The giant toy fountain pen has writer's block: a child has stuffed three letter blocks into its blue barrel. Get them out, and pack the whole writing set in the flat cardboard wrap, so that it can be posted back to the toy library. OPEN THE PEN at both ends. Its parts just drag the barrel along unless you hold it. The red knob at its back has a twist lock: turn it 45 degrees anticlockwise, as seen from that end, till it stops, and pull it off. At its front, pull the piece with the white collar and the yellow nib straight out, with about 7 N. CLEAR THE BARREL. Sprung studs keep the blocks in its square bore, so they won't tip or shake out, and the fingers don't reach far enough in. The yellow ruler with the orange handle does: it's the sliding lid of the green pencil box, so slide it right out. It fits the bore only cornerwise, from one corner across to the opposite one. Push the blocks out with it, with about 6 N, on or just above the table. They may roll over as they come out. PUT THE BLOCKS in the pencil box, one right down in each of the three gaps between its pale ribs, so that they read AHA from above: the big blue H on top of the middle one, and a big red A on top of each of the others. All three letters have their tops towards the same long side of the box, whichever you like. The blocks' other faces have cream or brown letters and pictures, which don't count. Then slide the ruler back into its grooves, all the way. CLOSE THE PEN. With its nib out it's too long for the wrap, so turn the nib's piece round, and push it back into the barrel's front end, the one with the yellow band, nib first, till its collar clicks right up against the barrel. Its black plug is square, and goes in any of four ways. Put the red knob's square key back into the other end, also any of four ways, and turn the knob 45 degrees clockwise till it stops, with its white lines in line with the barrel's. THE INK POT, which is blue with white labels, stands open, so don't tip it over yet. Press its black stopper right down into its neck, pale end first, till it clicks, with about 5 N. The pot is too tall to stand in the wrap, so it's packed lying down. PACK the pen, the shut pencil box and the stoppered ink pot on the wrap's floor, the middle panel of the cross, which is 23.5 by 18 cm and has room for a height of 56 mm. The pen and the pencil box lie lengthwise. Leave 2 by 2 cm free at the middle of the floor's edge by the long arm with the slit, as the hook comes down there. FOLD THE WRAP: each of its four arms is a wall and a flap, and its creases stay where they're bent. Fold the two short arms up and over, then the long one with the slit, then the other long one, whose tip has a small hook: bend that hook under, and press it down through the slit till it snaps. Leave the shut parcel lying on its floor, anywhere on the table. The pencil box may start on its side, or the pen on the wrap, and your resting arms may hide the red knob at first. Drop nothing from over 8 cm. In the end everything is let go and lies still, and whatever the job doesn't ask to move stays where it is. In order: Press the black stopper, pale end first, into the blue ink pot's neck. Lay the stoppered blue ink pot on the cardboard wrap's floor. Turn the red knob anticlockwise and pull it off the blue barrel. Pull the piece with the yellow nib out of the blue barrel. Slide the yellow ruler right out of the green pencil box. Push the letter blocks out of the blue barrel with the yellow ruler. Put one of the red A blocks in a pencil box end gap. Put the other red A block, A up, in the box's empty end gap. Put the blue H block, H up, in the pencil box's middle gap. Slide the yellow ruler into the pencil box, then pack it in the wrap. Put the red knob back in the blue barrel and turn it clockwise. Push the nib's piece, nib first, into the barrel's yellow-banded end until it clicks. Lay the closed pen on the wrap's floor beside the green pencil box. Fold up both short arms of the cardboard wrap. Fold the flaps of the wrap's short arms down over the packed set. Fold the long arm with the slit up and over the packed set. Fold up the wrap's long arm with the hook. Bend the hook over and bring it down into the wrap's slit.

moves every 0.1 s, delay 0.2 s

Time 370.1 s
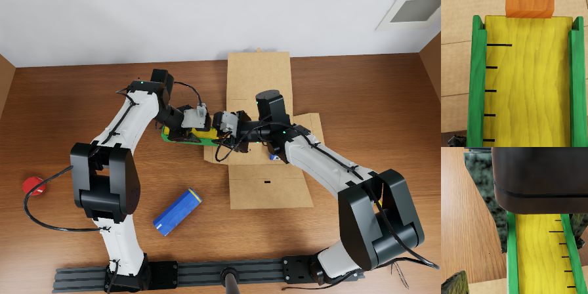C568 R498664323414546524522492597052 L487679331558581496489502401047

R572522484483535491500 L542489511500491502490
R572522484484535492505 L542492513500491503490
R572523484484535492500 L541495513500490503490
R572524483483535492505 L541496513500490503490
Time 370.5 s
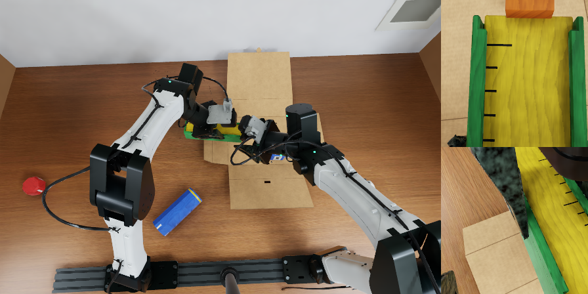C568 R516661319426552542549499587060 L505676332560580496491502400047

R571524482483535493500 L541494514500490503490
R571524481484535493500 L541494514500490503490
R571524480484534493500 L540494513499491504490
R571518483486534493506 L536496512499491504490
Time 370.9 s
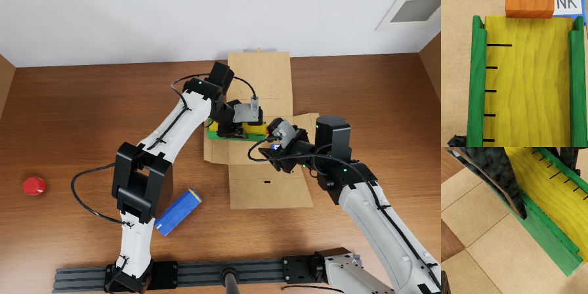C568 R534659315443560556572504569064 L522675332560580496493500400047

R570511486488534493506 L534497514500490503490
R570510485489534494506 L525500514502491503490
R570508484489534494500 L517502514502491503490
R570507483489534494500 L504512513502492504490
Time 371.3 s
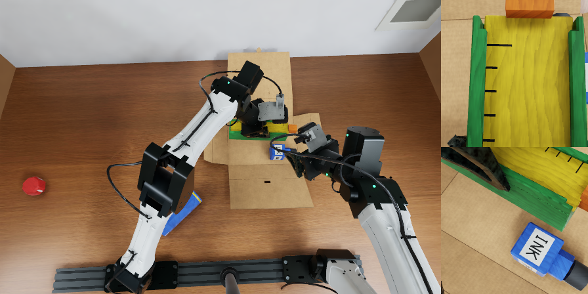C568 R553658310463568564589506544071 L537676332559580495496497400047

R569508482489533493500 L496521512501493505490
R568512481487533494506 L489513513502494504490
R567516480485532495506 L484506511501494504490
R559516481486528496500 L484503511502495504490
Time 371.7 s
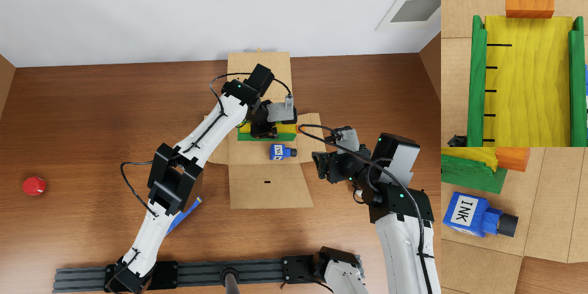C568 R572657306486573566599505516075 L541678332559581496498496400047

R552516481487525496500 L486502511502495504490
R534517483490518497500 L487501510502495504490
R521517484493512497500 L487501511502495504490
R513518486493509498500 L487501512503495503490
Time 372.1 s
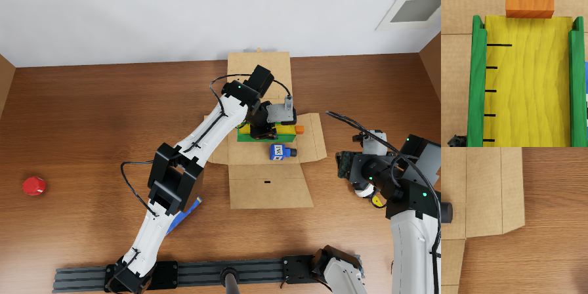C568 R585656304502578563600502495078 L541679332559581495498495400047

R511518487494508499500 L488501512503495503490
R511519487493508499500 L488501512503495503490
R510519487493508500500 L488501511503495503490
R510519487493508500500 L488501511503495503490
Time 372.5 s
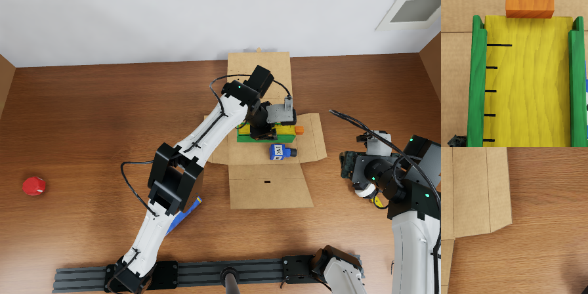C568 R586656304503578563600501494078 L540679332558581495498495400047

R510519487493507500500 L488501511503495503490
R510519487493507500500 L488500512503495503490
R510519487493507500500 L488499512503495503490
R510519487493507499500 L489498510503496503490
R510519487493507499500 L489498510503496502490
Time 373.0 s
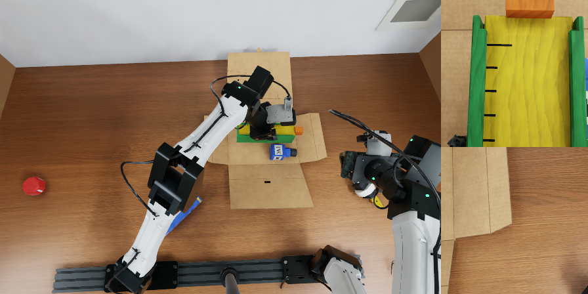C568 R586656304503578563600501494078 L540680332558582495498495400047

R510519487493507500500 L490498510503496502490
R510519487493507500500 L490497509502496502490
R510519487493507499500 L490496510503496502490
R510519487493507499500 L490496510503496502490
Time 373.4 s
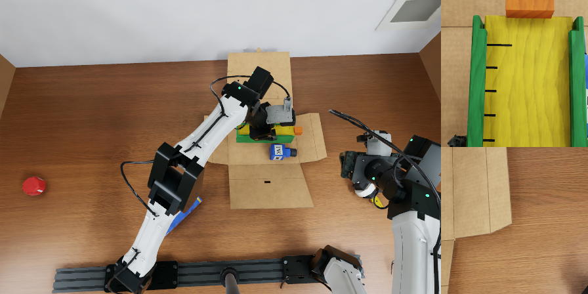C568 R586656304503578563600501494078 L540680332557582495499495400047

R510519487493507500500 L490496510503496502490
R510519487493507500500 L490495510503496502490
R510519487493507499500 L490495510503496502490
R510519487493507499500 L490495510503496502490
R500500500500500500500 L500500500500500500490
hold
R502501499
R503508495497502500500 L499500501
R503511494496502500500 L495499505501498501490
R504511494496503500500 L489498510502496502490
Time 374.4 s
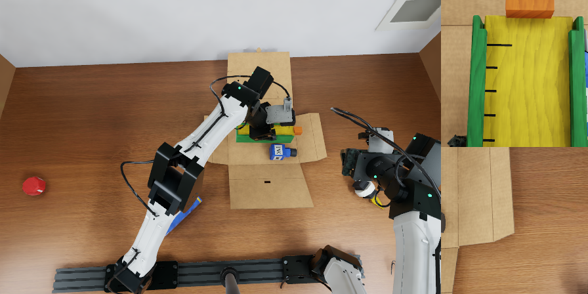C568 R586653305502576565600501495078 L540680332557582496499495400047

R504511494496503500500 L486497512503495503490
R504511494496503500500 L487497511503496503490
R504511494496503500500 L489497510503496502490
R504511494496503500500 L492496507502497501490
R504511494496503500500 L494496505502498501490
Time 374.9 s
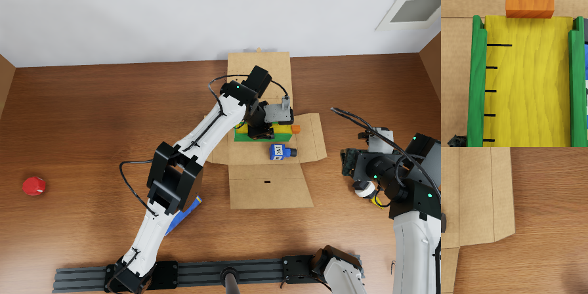C568 R586653305502576565600501495078 L538681334556583497501496400047

R504510494496503500500 L495495505502498501490
R504510494496502500500 L495495505502498501490
R502510495497502500500 L495495505502498501490
R502509495497502500500 L495495505502498501490
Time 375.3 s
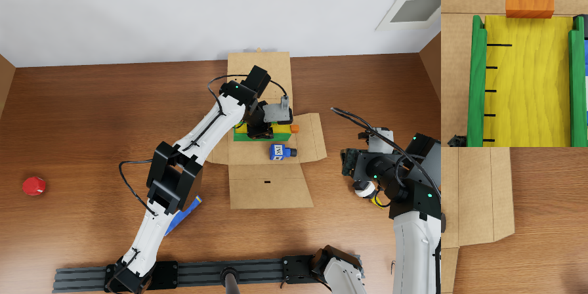C568 R586654305503576565600501495078 L538681334556583497501496400047

R502510495497502500500 L495495505502498501490
R502510495497502500500 L496494505
R502510495497501500500 L497494503
R502510495497502500500 L498494502
